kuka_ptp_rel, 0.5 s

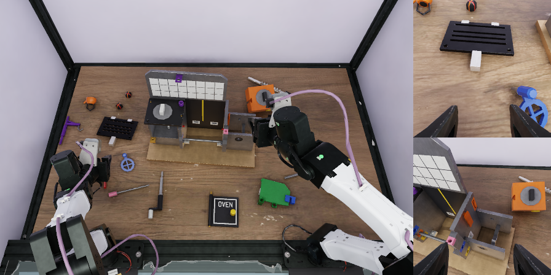R joints 35 62 56 -26 14 19, 303 -128 268, 81 28 -51, 24 -96 -14, 52. L joints 23 63 16 7 27 16, 285 353 74, 81 -13 -57, -12 -99 7, 43. Camera -178 25 979, 51 -1 -86, 0 -100 1

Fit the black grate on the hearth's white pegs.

R: PTP_REL {A1 -25.08, A2 -15.04, A3 -5.86, A4 -4.70, A5 -30.94, A6 -20.36}
R: GRIP(52.6)
L: PTP_REL {A1 -0.94, A2 25.18, A3 -2.21, A4 31.14, A5 0.73, A6 -2.10}
L: GRIP(42.3)
